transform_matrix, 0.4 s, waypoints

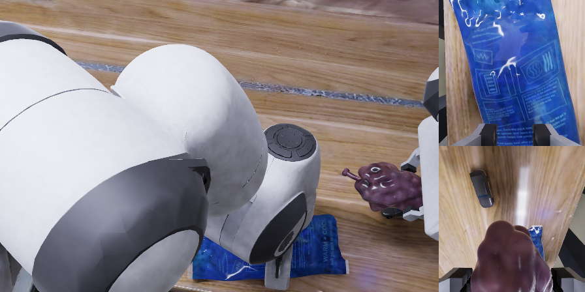R 450 -231 169, -1 50 -86, -100 -1 0, 67. L 386 -51 51, -1 -6 -100, 100 0 -1, 30. Camera -14 -14 884, 57 10 -82, 17 -99 0
right matrix: 0.009 -1.000 -0.010 0.450 -0.864 -0.013 0.504 -0.231 -0.504 0.004 -0.864 0.169; gripper: 0.067
left matrix: -0.004 1.000 -0.014 0.386 0.998 0.003 -0.061 -0.051 -0.061 -0.014 -0.998 0.051; gripper: 0.030

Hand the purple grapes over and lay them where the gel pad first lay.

right gripper: 0.027
left matrix: 0.000 1.000 -0.003 0.424 0.837 -0.001 -0.547 -0.056 -0.547 -0.002 -0.837 0.140; gripper: 0.078
